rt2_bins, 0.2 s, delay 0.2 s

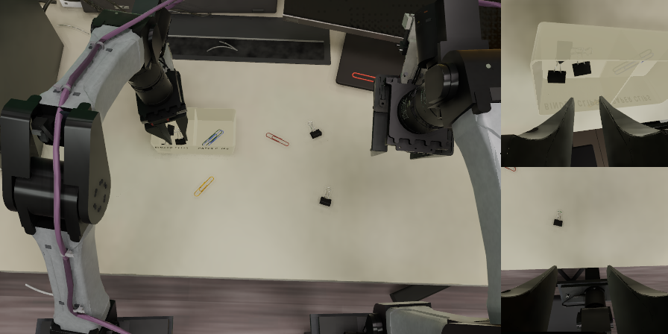R 261 -220 212, 29 -1 -96, -9 -100 -1, 55. L 360 122 51, -4 -18 -98, 21 -96 17, 27. Camera 2 11 818, 35 -3 -93, -2 -100 3

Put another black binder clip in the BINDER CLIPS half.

0 123 144 91 130 149 115 109 114 147 161 137 109 120 179
